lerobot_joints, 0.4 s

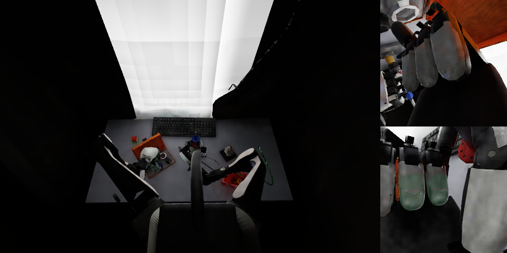R joints -54 -96 60 29 67 137, 415 -5 133, 91 -34 -22, -35 -94 1, 21, tips 38 93 75, 40 49 82, 18 74 8, 34 71 -5, 48 69 -18. L joints 80 -47 32 135 69 -109, 299 220 50, 2 -64 -77, 100 4 -1, 41, tips 29 -102 90, 32 -39 97, 16 -73 20, 28 -76 2, 48 -71 -4. Camera -169 15 1170, 55 1 -83, 2 -100 0
{"right_j1.pos": -54.4, "right_j2.pos": -95.8, "right_j3.pos": 59.9, "right_j4.pos": 28.8, "right_j5.pos": 66.5, "right_j6.pos": 136.7, "right_grip.pos": 22, "right_thumb_x.pos": 37.5, "right_thumb_y.pos": 92.9, "right_thumb_z.pos": 75.0, "right_index_x.pos": 40.2, "right_index_y.pos": 49.0, "right_index_z.pos": 82.5, "right_middle_x.pos": 17.9, "right_middle_y.pos": 73.8, "right_middle_z.pos": 8.2, "right_ring_x.pos": 34.2, "right_ring_y.pos": 71.4, "right_ring_z.pos": -5.4, "right_little_x.pos": 47.8, "right_little_y.pos": 69.4, "right_little_z.pos": -17.8, "left_j1.pos": 79.7, "left_j2.pos": -46.6, "left_j3.pos": 32.4, "left_j4.pos": 135.4, "left_j5.pos": 69.5, "left_j6.pos": -108.8, "left_grip.pos": 43, "left_thumb_x.pos": 28.5, "left_thumb_y.pos": -102.2, "left_thumb_z.pos": 89.9, "left_index_x.pos": 32.3, "left_index_y.pos": -38.9, "left_index_z.pos": 97.0, "left_middle_x.pos": 15.9, "left_middle_y.pos": -72.8, "left_middle_z.pos": 20.3, "left_ring_x.pos": 28.0, "left_ring_y.pos": -76.0, "left_ring_z.pos": 2.2, "left_little_x.pos": 47.7, "left_little_y.pos": -71.4, "left_little_z.pos": -3.9}

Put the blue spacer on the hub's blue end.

{"right_j1.pos": -54.4, "right_j2.pos": -95.8, "right_j3.pos": 59.9, "right_j4.pos": 28.8, "right_j5.pos": 66.5, "right_j6.pos": 136.7, "right_grip.pos": 4, "right_thumb_x.pos": 37.7, "right_thumb_y.pos": 93.1, "right_thumb_z.pos": 74.9, "right_index_x.pos": 40.1, "right_index_y.pos": 49.2, "right_index_z.pos": 82.4, "right_middle_x.pos": 17.9, "right_middle_y.pos": 73.8, "right_middle_z.pos": 8.2, "right_ring_x.pos": 34.2, "right_ring_y.pos": 71.4, "right_ring_z.pos": -5.4, "right_little_x.pos": 47.8, "right_little_y.pos": 69.4, "right_little_z.pos": -17.8, "left_j1.pos": 84.0, "left_j2.pos": -47.2, "left_j3.pos": 37.4, "left_j4.pos": 148.2, "left_j5.pos": 68.7, "left_j6.pos": -116.9, "left_grip.pos": 51, "left_thumb_x.pos": 28.4, "left_thumb_y.pos": -102.7, "left_thumb_z.pos": 90.0, "left_index_x.pos": 32.3, "left_index_y.pos": -38.9, "left_index_z.pos": 97.0, "left_middle_x.pos": 15.8, "left_middle_y.pos": -72.8, "left_middle_z.pos": 20.3, "left_ring_x.pos": 28.0, "left_ring_y.pos": -76.0, "left_ring_z.pos": 2.2, "left_little_x.pos": 47.7, "left_little_y.pos": -71.4, "left_little_z.pos": -3.9}
